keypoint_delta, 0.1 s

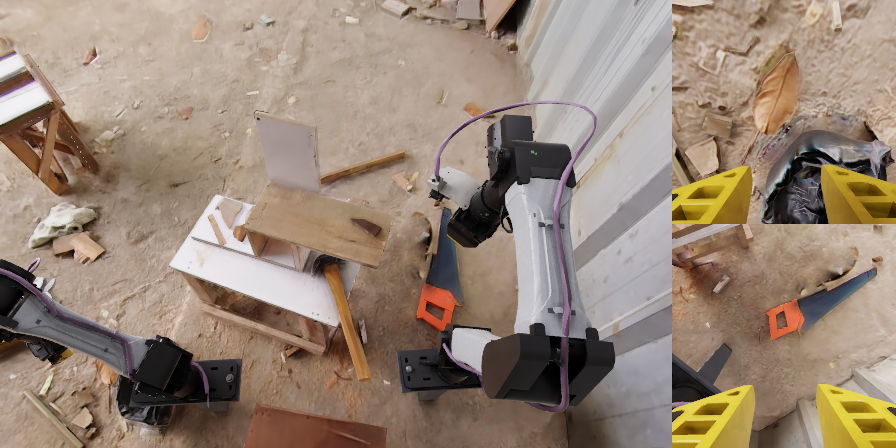R 235 622 386, -9 97 23, 62 -13 77, 35. L -629 981 269, 2 100 5, 67 -5 74, 39. Camera 1132, 0 85 53, 100 0 0

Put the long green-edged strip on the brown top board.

R500500500502499503497500496 L460539442489503490500498491
